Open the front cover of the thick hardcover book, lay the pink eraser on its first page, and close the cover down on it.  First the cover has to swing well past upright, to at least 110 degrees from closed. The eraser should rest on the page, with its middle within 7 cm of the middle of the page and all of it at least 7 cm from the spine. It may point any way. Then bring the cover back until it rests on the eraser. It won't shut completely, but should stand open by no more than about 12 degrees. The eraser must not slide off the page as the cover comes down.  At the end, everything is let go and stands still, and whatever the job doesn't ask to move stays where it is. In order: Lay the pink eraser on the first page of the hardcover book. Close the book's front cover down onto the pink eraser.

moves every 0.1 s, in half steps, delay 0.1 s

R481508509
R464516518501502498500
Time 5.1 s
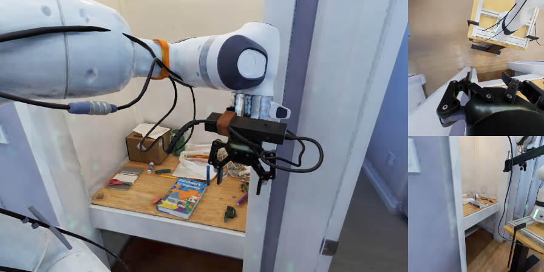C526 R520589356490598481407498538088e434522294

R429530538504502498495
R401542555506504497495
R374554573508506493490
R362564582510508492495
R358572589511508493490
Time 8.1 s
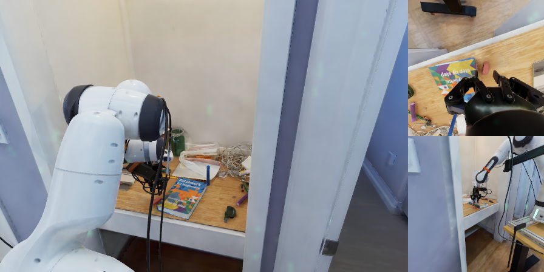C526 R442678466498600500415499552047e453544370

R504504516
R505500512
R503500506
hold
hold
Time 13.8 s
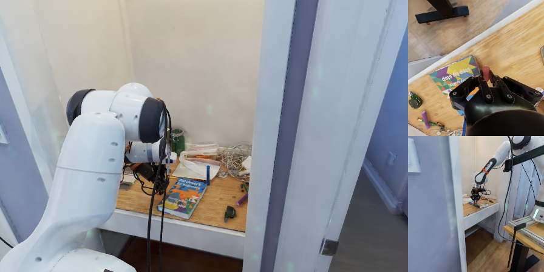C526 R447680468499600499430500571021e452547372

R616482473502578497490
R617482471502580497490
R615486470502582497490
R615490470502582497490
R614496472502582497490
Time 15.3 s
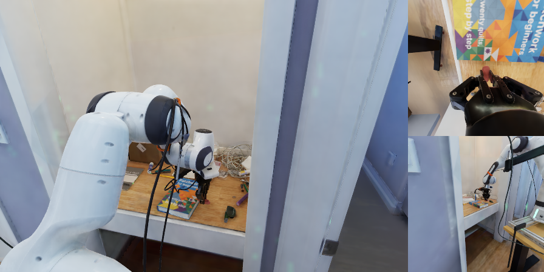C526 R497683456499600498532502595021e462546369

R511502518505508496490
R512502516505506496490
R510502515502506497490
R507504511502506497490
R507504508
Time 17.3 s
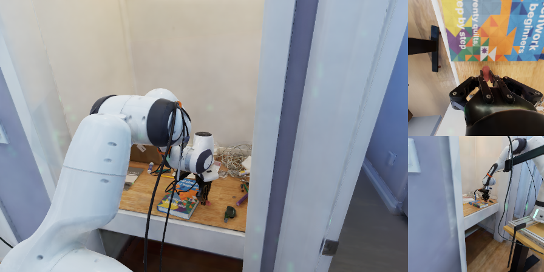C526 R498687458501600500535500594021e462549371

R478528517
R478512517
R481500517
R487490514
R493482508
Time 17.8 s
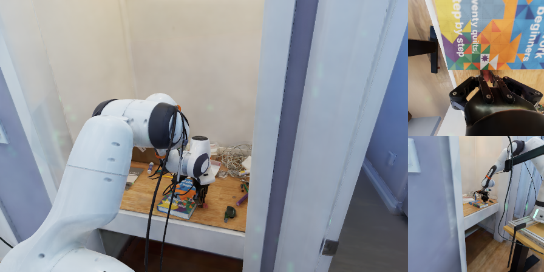C526 R494691460501600500535500594021e461552374

R495468504
R496456502
R491436499
R489422496
R477404496
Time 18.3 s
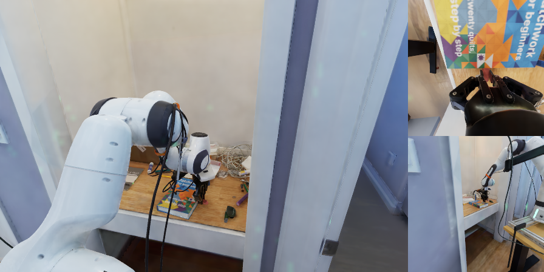C526 R494687462501600502535498594021e460550373

R470390496
R452382500
R441378502
R422384507
R409392514
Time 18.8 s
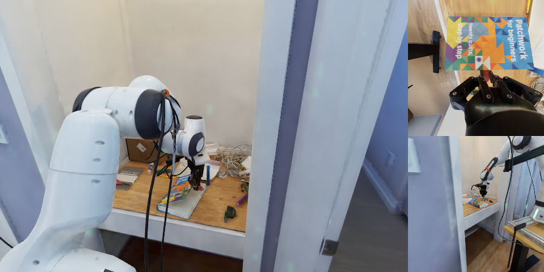C526 R488668465501600502535498594021e456542367

R405414516
R407434517
R414450517
R414464520
R413474521
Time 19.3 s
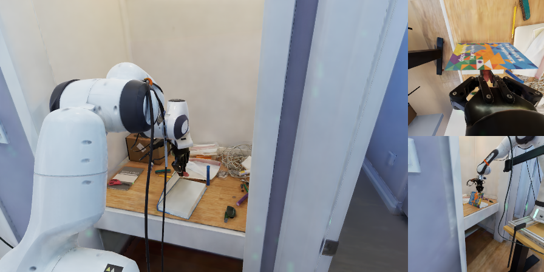C526 R471654470501600502535498594021e449538363

R411480522
R409490525
R407500529
R419508527
R426520528
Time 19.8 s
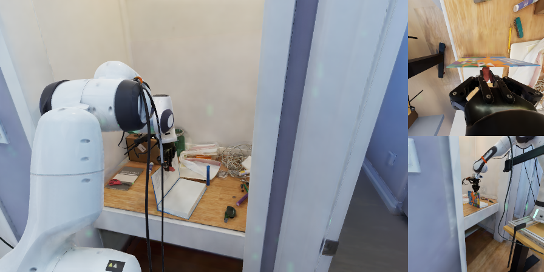C526 R455651475501600502535498594021e445538364

R434524526
R451522520
R460520516
R469518514
R477512512
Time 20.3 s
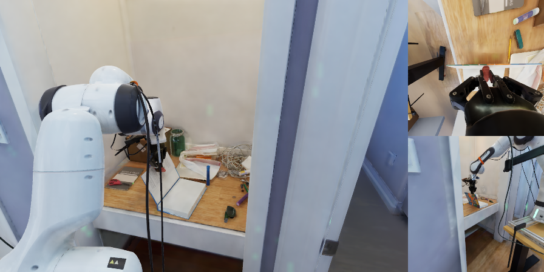C526 R444655479501600502535498594021e442542368

R483508509
R497498501
R509490496
R514486492
R520484489
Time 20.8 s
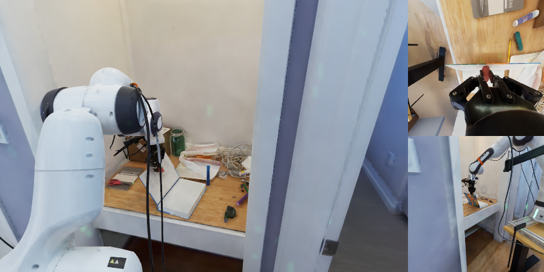C526 R443656481502600502536498593021e441543369

R522484485
R522484483
R520482482
R516484481496496502490
R508486482496496502490
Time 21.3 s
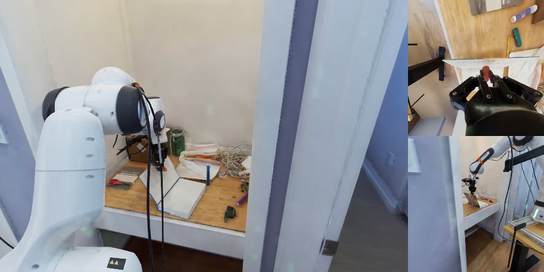C526 R446655481502600502537498593021e442542369

R504488481496494502490
R502490480495494504490
R502490480495494504490
R501490482495494504490
R501492487496496502490
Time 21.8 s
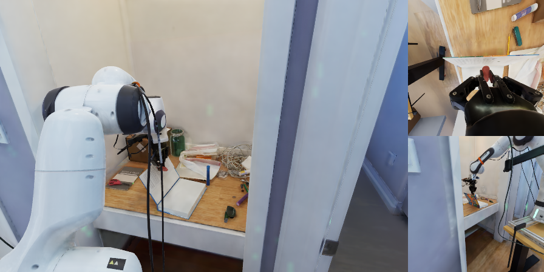C526 R447654480502600501537499593021e443542368

R497494489
R495498493
R493502496
R495504497
R497502498
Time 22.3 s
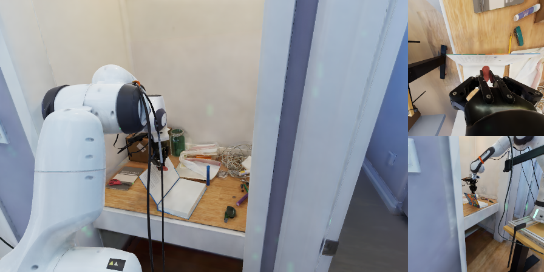C526 R447653478501600499535500594021e443541368

hold
hold
hold
R516500496502490501490
R533502491502478501490
R553506485502464501490
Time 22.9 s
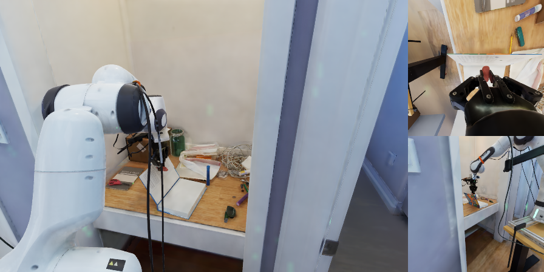C526 R448653478501600499533501594021e444541367

R568510482502454501490
R574520481502448501490
R574526481503446499490
R570536483504444500490
R565540484504444498490
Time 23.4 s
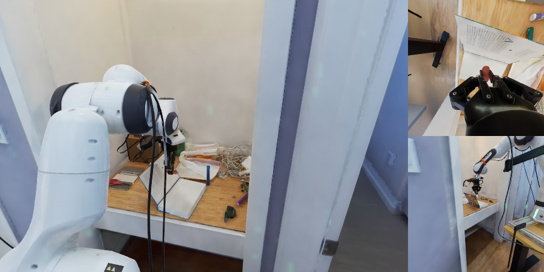C526 R461656473499600498504502600021e449540366

R561548487504444498490
R560554489504442498490
R557564494505442496490
R555574497503442495490
R548582500503442495490
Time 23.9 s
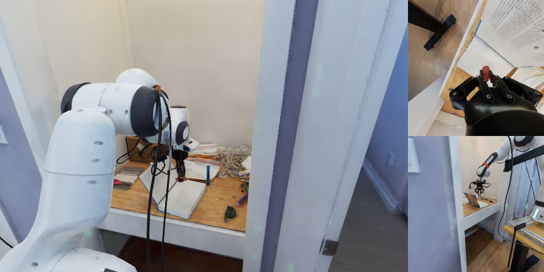C526 R472663469498600499470500595021e454541366

R542586504502442497490
R533590507502442497490
R526592511504442498490
R519580516505458496490
R513566517503474495490
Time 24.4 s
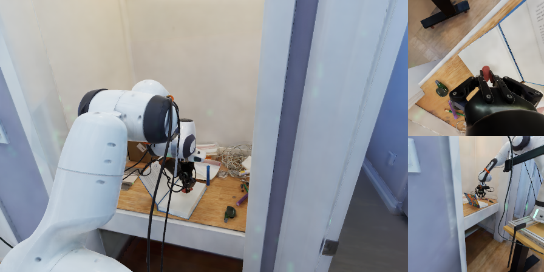C526 R477677466498600499439500579021e459546370

R509546517503488495490
R508532518503492495490
R509522519503496495490
R509520519503496495490
R511518518503496495514
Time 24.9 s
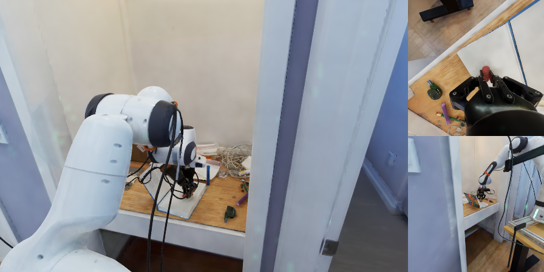C526 R477683466498600499434500575021e460549372

R511518518503496495511
R511514518503496495523
R511510518503498495517
R511490518503498495515
R509472517502498497510
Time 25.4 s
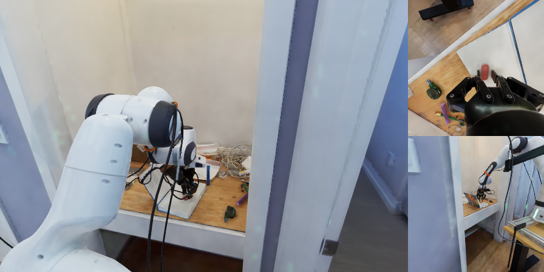C526 R478683466499600500433499574041e460549372

R493436519503488499500
R475406520502478501500
R449390519501470503500
R431386520501466503500
R416396521502464504500
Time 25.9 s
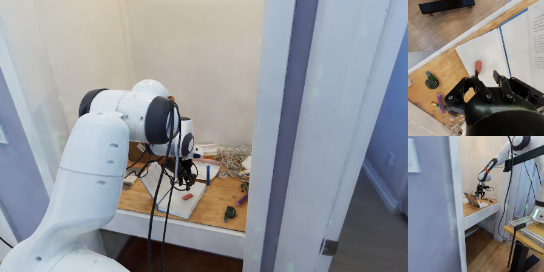C526 R473672470498600502426497567047e459545369

R408406523501464505500
R407416524501464505500
R405418528501464505500
R407416529501464505500
R408412530501464505500
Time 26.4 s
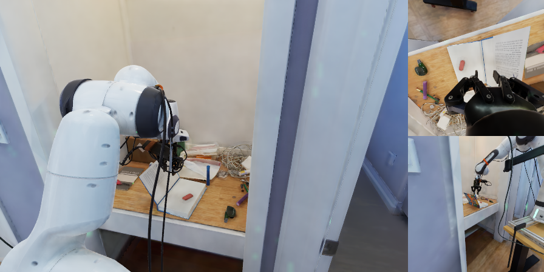C526 R454653475494600505411493545047e454539364

R438434524500474504500
R468460516498486503500
R490484508497494501500
R501498505
R501502505
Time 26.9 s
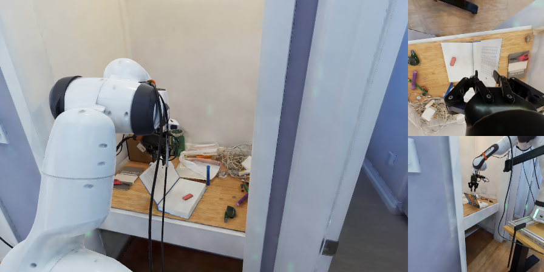C526 R446645478492600505407491535047e452538362

R501500505
R501500505
R500502507
R500504507
R499504506
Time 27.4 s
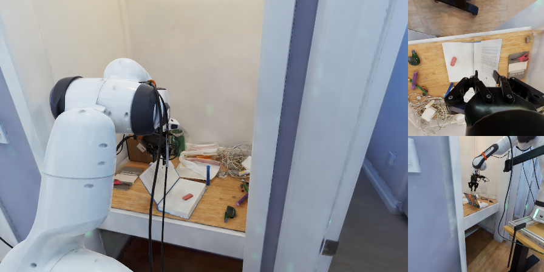C526 R446644478492600504407491535047e452538363

R498502503
hold
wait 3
R481498505
R460496514
R434516522
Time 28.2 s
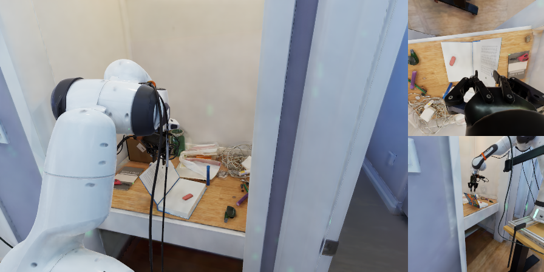C526 R445645479492600503406491534047e451539364

R418538529
R441556521
R472566516500506500500
R517554510503506499493
R547536502504506498493
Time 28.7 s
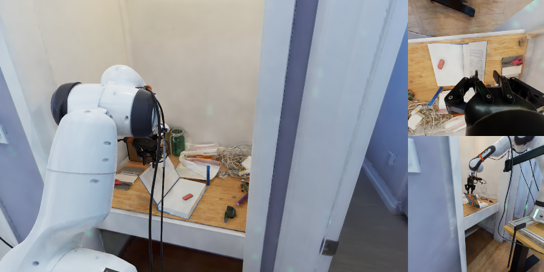C526 R433651480490600501406491533047e449542368

R568508491506506501483
R578484481509504505489
R590474469511502513486
R597470457512500519500
R600480447513500521500
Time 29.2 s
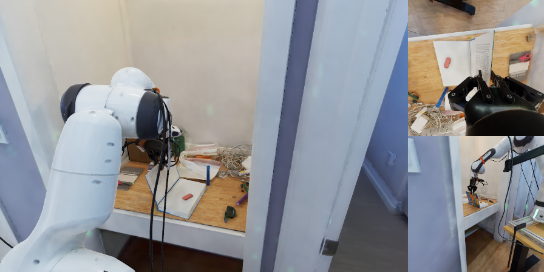C526 R446653480487599503407487535026e453543367

R599492442513500521500
R595516440513500521500
R590532441513500521500
R586552444514500520507
R584566447514500520507
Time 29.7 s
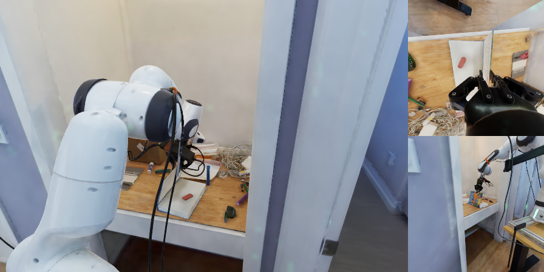C526 R467654472472595508411470534025e463540362

R568572459512502519508
R555576469512502516500
R533562482509502512500
R518548492509500508500
R504526498507500504500
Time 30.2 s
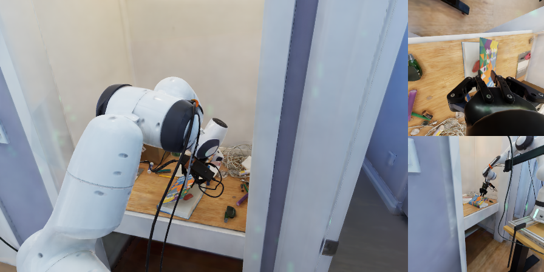C526 R480666465461591513415459533034e472543361

R496510502506502501500
R495500504
R495498504
R498498503
hold
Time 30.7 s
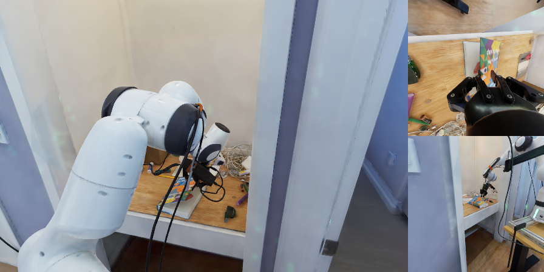C526 R481669465459590514416457532034e474545361

hold
R499502495
R499504495
R499502495
R499500495
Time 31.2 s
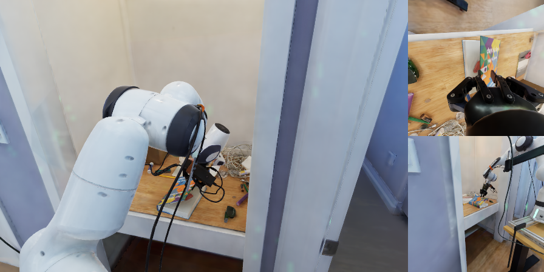C526 R480669465459590516416456532034e475545361

R499498497
R499496497
R501496498
R501496498
R510516494
R522538490501498503500
R528554488
R532568489502498504500
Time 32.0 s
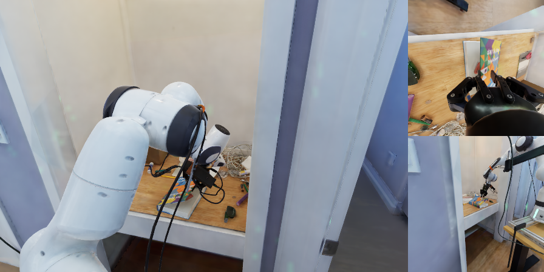C526 R481670464459590516416456532034e475545361

R537570492
R538568494
R533558499
R527548504
R519534511
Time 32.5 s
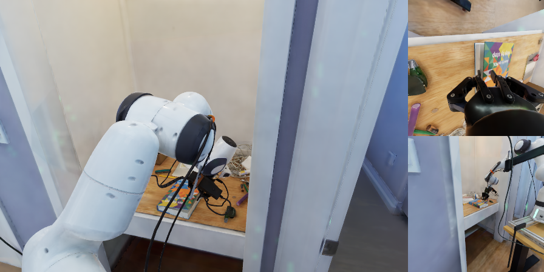C526 R487680460458590516416455532034e480549362

R512526516
R511520518
R511518518
R517502515502500501505
R526488511502500501505
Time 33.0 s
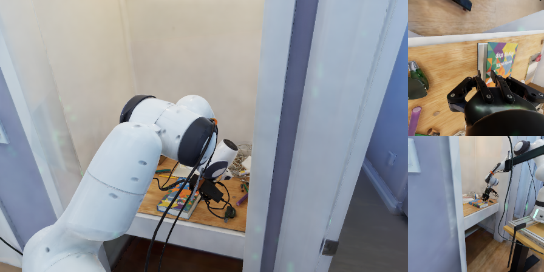C526 R487683460458589516416455532034e481551362

R546464501501500503524
R561444491499500502520
R556416487497498498540
R545398487493498492538
R524420491493496492529
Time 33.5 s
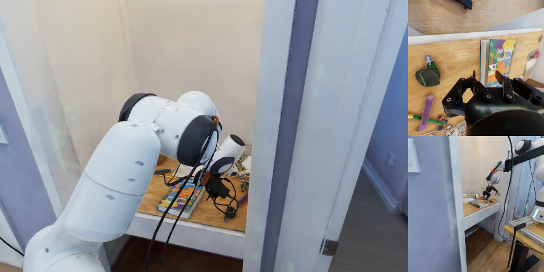C526 R495675459459589518416455532064e481549360

R510450492492498493520
R503482490491500495511
R502504489492500498500
R503512488492500498500
R503510490492500498500
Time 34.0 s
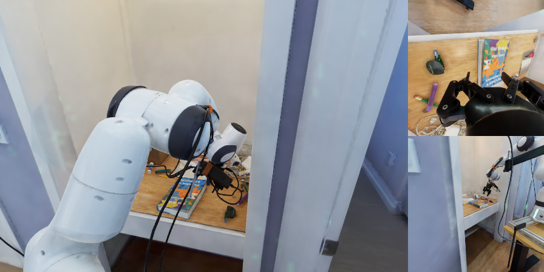C526 R497666459461590518415458530088e478544357

R503508495492502498500
R501504498
hold
R501498505
R504496505
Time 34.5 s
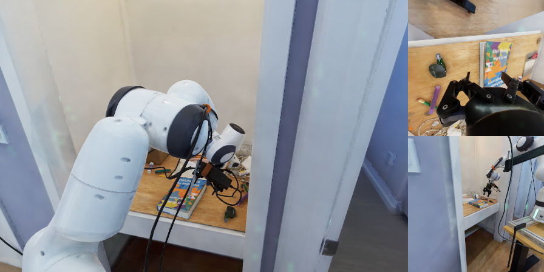C526 R497668458463592515414460533088e477544357

R504496505
R502498504
hold
hold
hold
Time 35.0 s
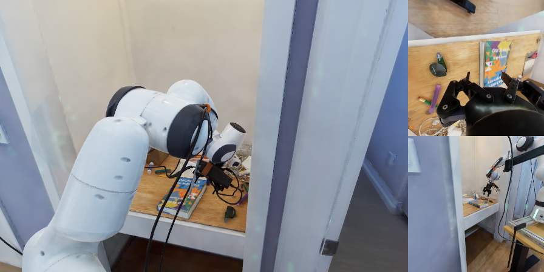C526 R497667458463592515414460533088e477544358

hold
R489516507502500501479
R478532510502500501479
R466558515502500501464
R458578520502500501474
R467568520503502499484
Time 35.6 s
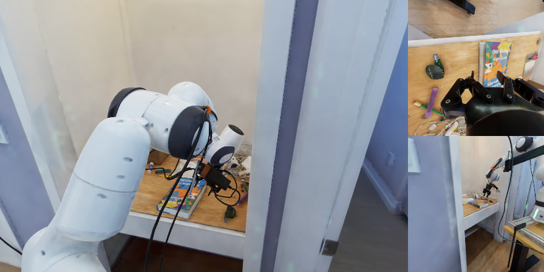C526 R494671458462591513414459532062e478545359

R477568516503502499494
R487564514
R496554511
R500548512
R502534513
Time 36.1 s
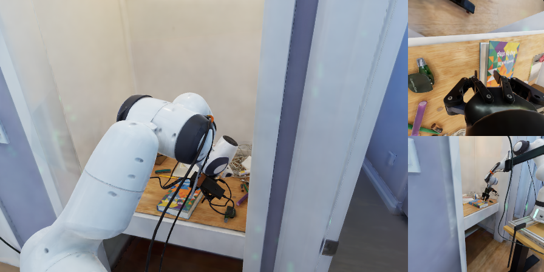C526 R490682459461591513415459533051e479551364

R504524514
R505516512506500497500
R505518512506500497500
R513504510506500497500
R519488507506500497500
R537462501506500497517
R549438492505500499518
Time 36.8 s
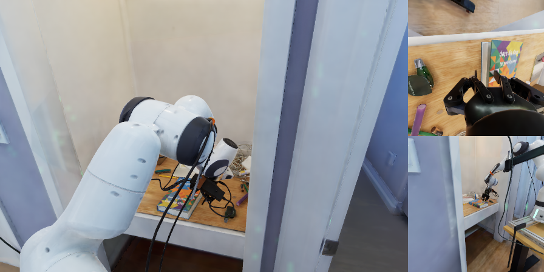C526 R490684460461591513415459533052e480551364

R545406487503498499535
R533384482503498499526
R518406485503496499517
R505440487503496499508
R496474486
